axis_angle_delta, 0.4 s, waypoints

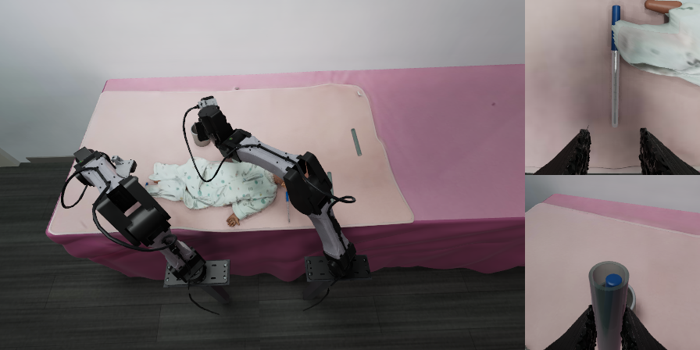R 466 201 219, 81 44 -40, 42 -90 -12, 18. L 251 455 96, 20 0 -98, 2 -100 1, 33. Camera -186 21 941, 51 -2 -86, -4 -100 0

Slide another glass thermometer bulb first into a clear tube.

right position: 7.1 1.8 -1.0; rotation: 0.19 -0.95 -0.24 6.3; gripper: 1.1
left position: -0.6 -0.6 -0.8; rotation: -0.77 0.64 0.01 1.6; gripper: 3.4
